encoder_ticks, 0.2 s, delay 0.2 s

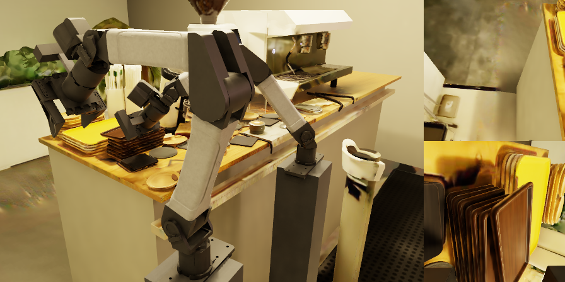R joints 40 128 101 -21 36 -58, 493 -62 101, 79 -12 -61, 60 -5 79, 27. L joints 1 72 72 -40 1 1, 341 311 233, 77 0 -64, 0 -100 0, 74. Camera -338 736 481, 53 -77 -36, -82 -57 0
2503,3504,3192,1804,2463,1389,27,2061,2864,2868,1593,2058,2056,74

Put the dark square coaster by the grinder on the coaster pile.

2513,3343,2989,1850,2487,1458,28,2061,2864,2868,1593,2058,2056,74
